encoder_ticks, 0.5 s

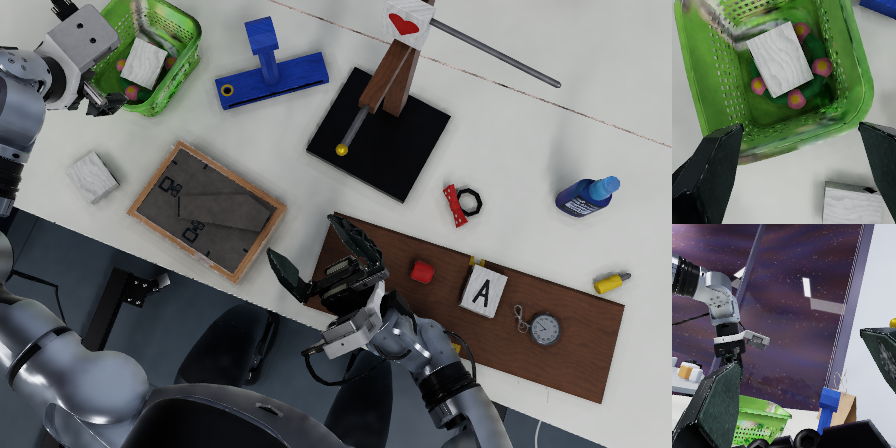R joints -30 -33 53 5 -15 -53 -29, 223 35 177, 29 75 59, 62 -62 48, 78. L joints -62 85 -44 20 -32 53 -54, 324 345 113, 46 -6 -89, -42 -89 -16, 65. Camera 133 -37 833, 18 7 -98, 37 -93 0
1708,1668,2654,2108,1880,1446,1718,78,1341,3015,1549,2279,1680,2654,1439,65

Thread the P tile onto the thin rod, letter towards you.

1708,1668,2654,2108,1880,1446,1718,78,1392,3129,1497,2193,1760,2411,1312,66
